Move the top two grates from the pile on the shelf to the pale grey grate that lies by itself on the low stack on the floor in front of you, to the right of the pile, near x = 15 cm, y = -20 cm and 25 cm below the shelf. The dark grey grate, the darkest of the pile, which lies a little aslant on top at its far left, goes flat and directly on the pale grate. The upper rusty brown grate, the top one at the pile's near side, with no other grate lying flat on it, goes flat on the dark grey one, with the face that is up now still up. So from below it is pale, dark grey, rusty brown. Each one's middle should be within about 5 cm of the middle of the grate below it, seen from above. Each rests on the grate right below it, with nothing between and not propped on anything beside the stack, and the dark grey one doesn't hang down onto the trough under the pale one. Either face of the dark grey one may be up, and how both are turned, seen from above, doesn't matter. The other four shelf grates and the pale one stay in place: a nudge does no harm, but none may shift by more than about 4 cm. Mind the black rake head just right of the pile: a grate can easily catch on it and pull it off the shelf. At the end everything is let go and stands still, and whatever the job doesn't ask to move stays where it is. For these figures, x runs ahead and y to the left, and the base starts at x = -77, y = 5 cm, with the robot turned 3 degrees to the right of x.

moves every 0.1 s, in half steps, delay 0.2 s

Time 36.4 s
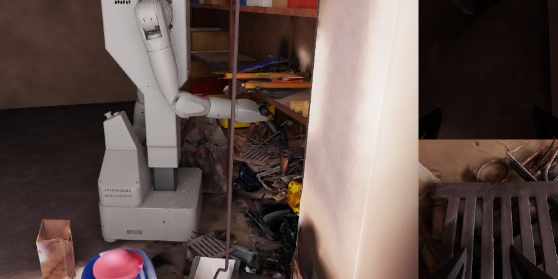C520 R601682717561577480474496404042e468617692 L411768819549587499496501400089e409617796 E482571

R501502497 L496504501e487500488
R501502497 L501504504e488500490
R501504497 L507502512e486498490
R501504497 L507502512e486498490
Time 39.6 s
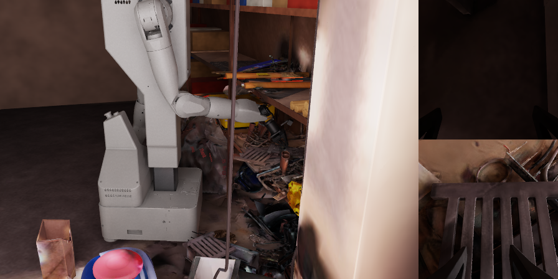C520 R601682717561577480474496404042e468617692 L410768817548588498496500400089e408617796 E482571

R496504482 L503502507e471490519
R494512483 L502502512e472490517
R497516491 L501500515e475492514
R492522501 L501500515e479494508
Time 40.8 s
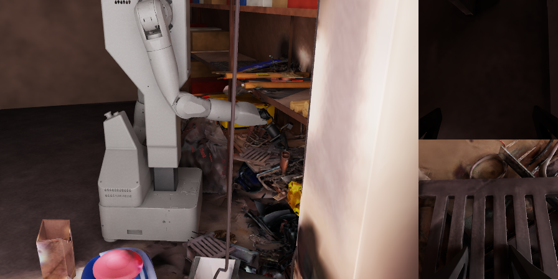C520 R601686714562576481473497404039e469617689 L411768818549587499496500400089e407616799 E482571

R496512500 L505502502e480496499
R494512500 L505502507e485498493
R493512498 L492502507e486500490
R496510500 L485504499e484498491
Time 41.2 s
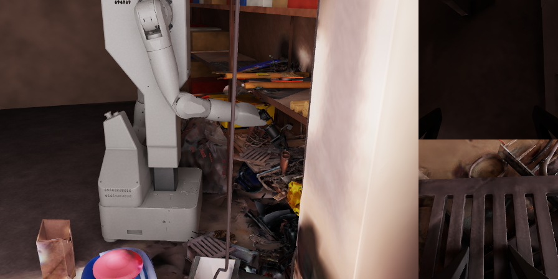C520 R601686714563576480473497404037e469617689 L413768818550587498495500400089e407616799 E482571

R496510500 L481504488e482498492
R496510500 L482504492
R496508500 L486504492
R497508499 L495504493
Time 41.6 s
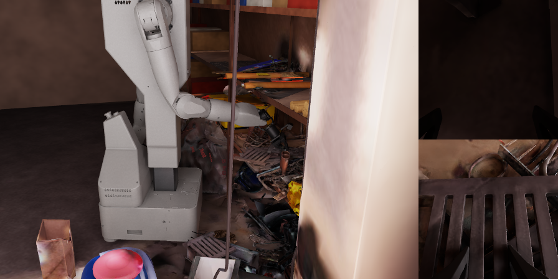C520 R601686714563575480473497404037e469618689 L412768820549587499496501400089e406616799 E482571

R497508499 L499504496
R497506499 L497504499
R498506501 L496504500
R497508499 L496504501
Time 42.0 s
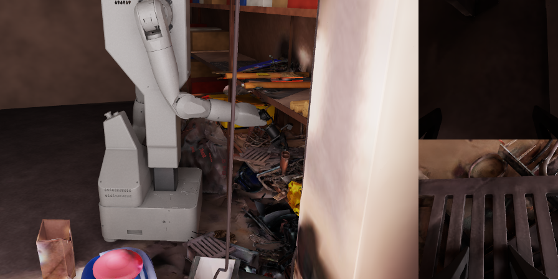C520 R601686714563575480473497404037e469618689 L411768818549587498496500400089e405615798 E482571

R498506501 L496504500
R497506499 L496504500
R497508499
R498508501
R497506499
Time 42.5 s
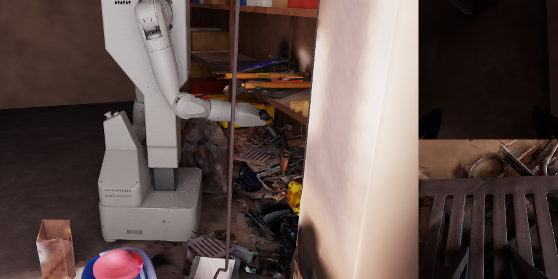C520 R601686714563575480473497404037e469618689 L411768819549587498496500400089e405615798 E482571

R497506499 L498504501
R498508501499500503463 Le485496510
R497508499499500503463 Le485496510
R497508499499500503464 L502502506e486496507
R496510500 L506502511e488498502
R496510500 L500502511
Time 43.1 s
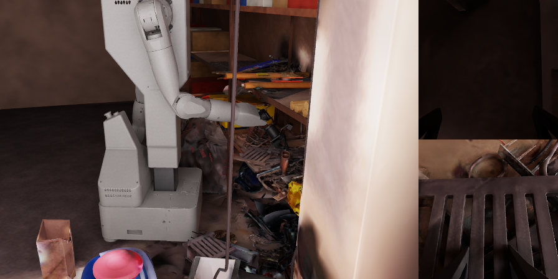C520 R601686714562576480473497404037e469618689 L410768816548588497496499400089e404615799 E482571

R506490500499500498490 L495504498e489498500
R518468502499500496490 L496504495e489498498
R520448503499500492490 Le487498499
R523430504500498487490 L504502500e487498499
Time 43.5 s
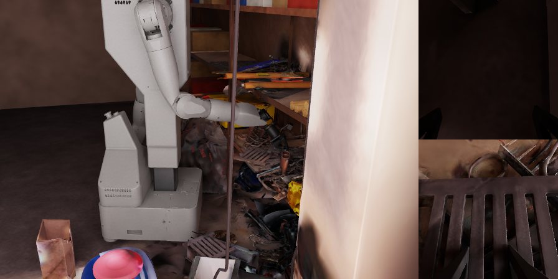C520 R601686714562576480473496404037e468618688 L410768817548588498496500400089e405615800 E482571

R500406506501496480490 L501502502e487498500
R483384506501494474490 L496502500
R466394506502494476490 L493504498
R455422512502490482490 L497504499
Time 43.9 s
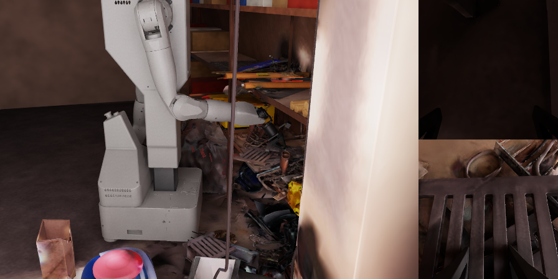C520 R597682713563576482476496403037e463620685 L412768819549587498496500400089e405615800 E482571

R448440511501490487490 L499504498e487498500
R472446504500496487490 Le486496503
R474442499500498487490e449508500 L505502502e485496501
R470432499501496485490e441506496 L508502504e485496501
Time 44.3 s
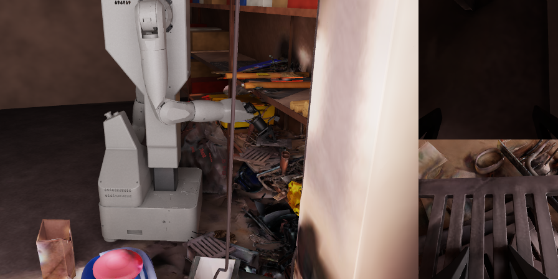C520 R582676715566574487484498401037e447623679 L409768817548588497496499400089e405615799 E482571

R458428501502494482490 L500502504e485496499
R472442506503496486490 L493502498e484496497
R471454491502496489490 L494502500e485496499
R466448478501498487490 L497502497e485496499
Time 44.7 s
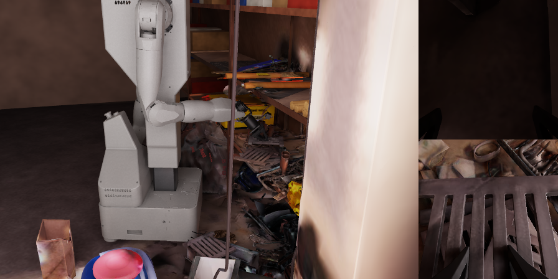C520 R571673715567573491488498401037e435624676 L411768819549587499496501400089e405615800 E482571

R463440469501498485490e430498479 Le487498499
R479448473499500485490e449498495 L496502500
R481458466500504487490 L493502498
R482454464503504486490 L495502498e489498500
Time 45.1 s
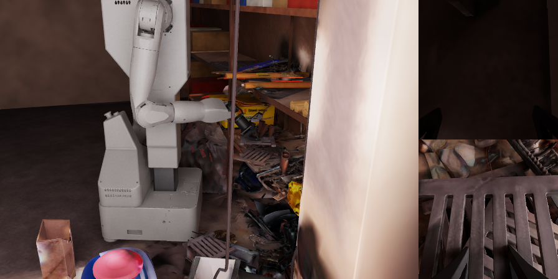C520 R560673708567573492491497400037e425623670 L412768819549587499496501400089e405615800 E482571

R478450453503502486490 L491502499
R491454454501504485490 L494504500
R496458450499506485490 L497504497
R495458442501506487490 L499504496e487498500
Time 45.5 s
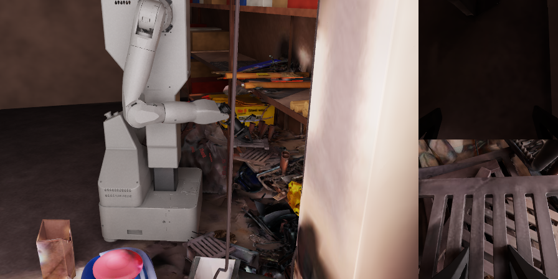C520 R552673702567574493491498400037e415621666 L410768819548588498496500400089e404615800 E482571

R491456441503506486490 Le486496503
R500456460503504484490 L505502502e488496502
R497460456501506485490 L508502504e487498500
R495460446501506487490e466488478 Le487498500
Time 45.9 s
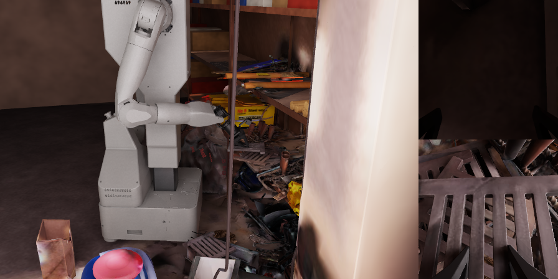C520 R546674691567574491489498401037e408619660 L409768818548588498496500400089e405615799 E482571

R490456438501506487490 L495502498e487498499
R498456456499504485490 L494502500e487498499
R498460454499504485490 L496502500e487498499
R496460448501504485490 Le487498499
